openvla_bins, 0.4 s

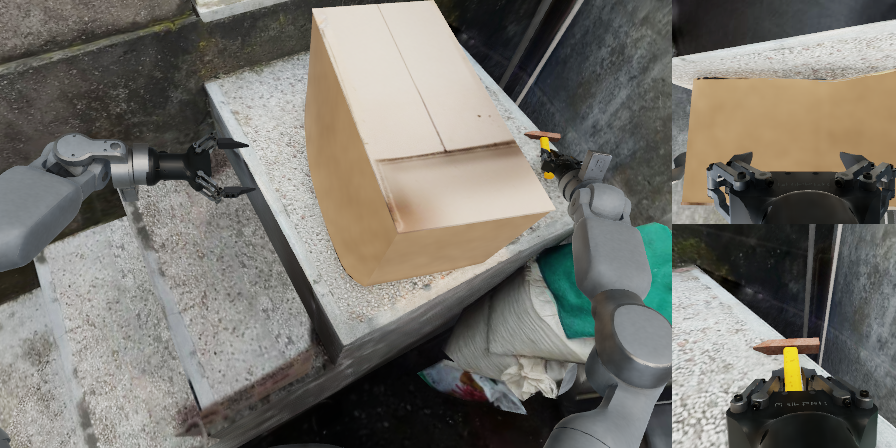R 542 -189 1115, 7 -53 84, 99 14 1, 20. L -164 -110 848, 93 -4 37, -21 -87 44, 102. Camera 1103, 7 -47 -88

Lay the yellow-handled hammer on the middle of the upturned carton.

121 111 90 128 128 126 0 128 128 128 128 128 128 254
